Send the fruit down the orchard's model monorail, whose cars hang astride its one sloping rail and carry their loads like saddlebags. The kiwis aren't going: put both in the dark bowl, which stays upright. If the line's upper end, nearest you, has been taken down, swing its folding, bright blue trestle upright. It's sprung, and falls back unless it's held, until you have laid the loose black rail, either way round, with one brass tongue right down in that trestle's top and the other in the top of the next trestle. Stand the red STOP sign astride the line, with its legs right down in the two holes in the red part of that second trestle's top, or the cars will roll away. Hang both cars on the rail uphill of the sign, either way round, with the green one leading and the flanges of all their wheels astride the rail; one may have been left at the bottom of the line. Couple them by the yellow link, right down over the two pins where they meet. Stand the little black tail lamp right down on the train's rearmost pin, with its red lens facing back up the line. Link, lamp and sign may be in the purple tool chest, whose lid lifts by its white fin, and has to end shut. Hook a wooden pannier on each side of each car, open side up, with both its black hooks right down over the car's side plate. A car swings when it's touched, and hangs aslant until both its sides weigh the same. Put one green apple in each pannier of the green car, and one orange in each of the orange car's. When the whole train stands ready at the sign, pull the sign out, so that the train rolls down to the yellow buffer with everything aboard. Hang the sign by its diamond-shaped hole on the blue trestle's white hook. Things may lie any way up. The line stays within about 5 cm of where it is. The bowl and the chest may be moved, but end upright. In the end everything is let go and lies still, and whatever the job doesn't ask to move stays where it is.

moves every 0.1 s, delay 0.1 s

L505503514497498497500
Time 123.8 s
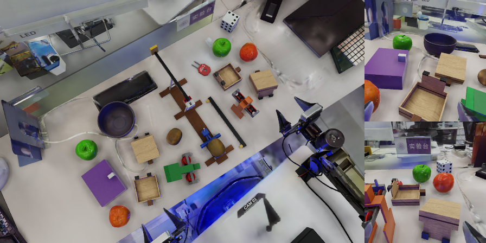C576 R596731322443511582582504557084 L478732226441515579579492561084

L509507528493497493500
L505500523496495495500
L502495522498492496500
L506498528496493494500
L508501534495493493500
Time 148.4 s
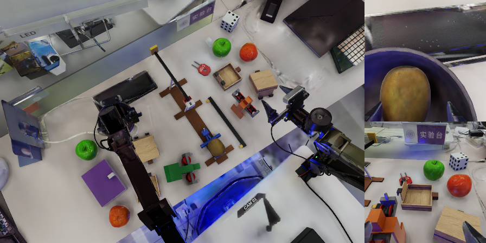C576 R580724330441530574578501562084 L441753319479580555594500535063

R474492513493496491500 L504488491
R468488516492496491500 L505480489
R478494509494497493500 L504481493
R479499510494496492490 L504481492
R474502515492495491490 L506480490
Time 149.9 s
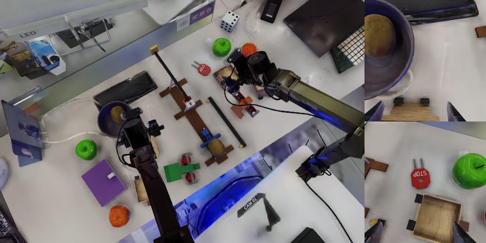C576 R545732354451574546566496575064 L464742304480583553594500535063

R485521513493496493494 L526495491501497500500
R483528516492495492500 L533495489501497500500
R489521509494496494500 L526494494
R490519509494496494500 L523495493501498500505
R485520513493496493500 L526496490501497500505
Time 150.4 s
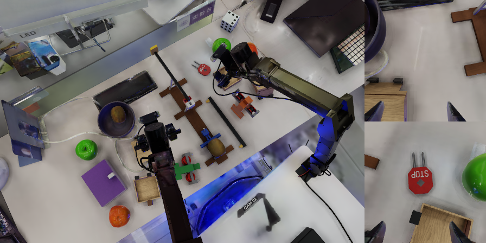C576 R538742361458583536561497579059 L477741300480583552593500537063

R484528515492495492500 L534496488
R492521507493496494500 L525496493
R494515504494497495500 L522497493501498500500
R492511507495497496500 L526498490500497500500
R491516507494497495500 L535498488
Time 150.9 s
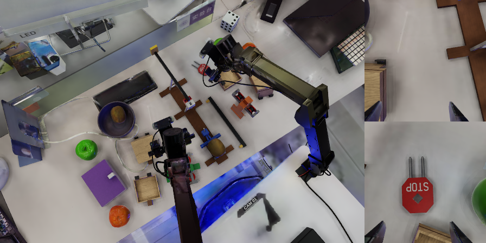C576 R532752368464589528557498582059 L490741295479583552592500538067

R496513502495498496500 L525498491
R500505498497499498500 L522499490500497500507
R501498497 L526500488499496500507
R500497498 L535501486
R500498498 L524501490
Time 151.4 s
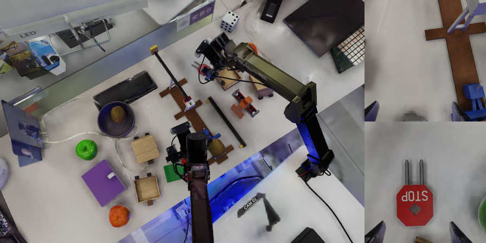C576 R530756370467591524556499583059 L505741291478583551592500539073

R500498497 L522501490500497500505
R501499497 L526500488500497500505
R501498497 L535501486499497500500
R501498497 L523501489
R500498497 L521501489499497500500
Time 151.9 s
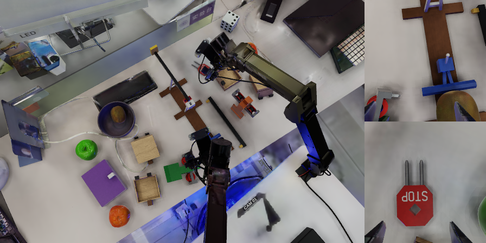C576 R530756370467591524556499583059 L520741286479584550592499540078

R500498497 L522501488500497500500
R501498497 L526501488
R500498497 L520501490
R500498497 L511500493499497501500
R501498497 L508500494
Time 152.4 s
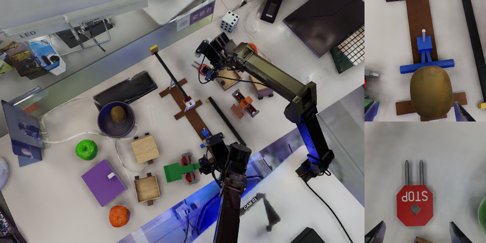C576 R530756370467591524556499583059 L531742282479584549591499542078

R501498497 L508501495
R500498497 L508502495
R500498497 L506501496
R500498497 L504501497
R500498497 L504501497
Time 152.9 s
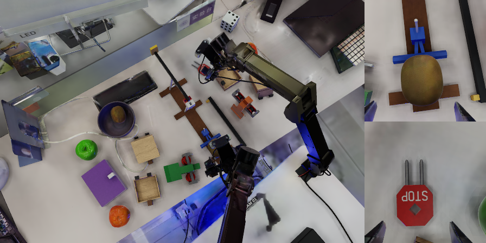C576 R530756370467591524556499583059 L536742280478585549590499543078

R500498498 L505501497
R500498498 L505501497
R500498498 L501501498
R500498498 L498501499
R501498498 L497500499
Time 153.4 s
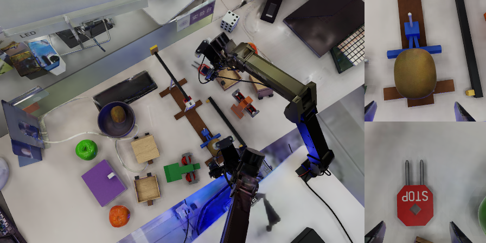C576 R530756370467591523556499583059 L539742279478585548590499543078

R501499498 L497501499
R500499498 L497501499
R500498499 L497500499
R500498499 L497500499
R500497499 L497500499
R500498499 L497501499
R500498499 L497501499
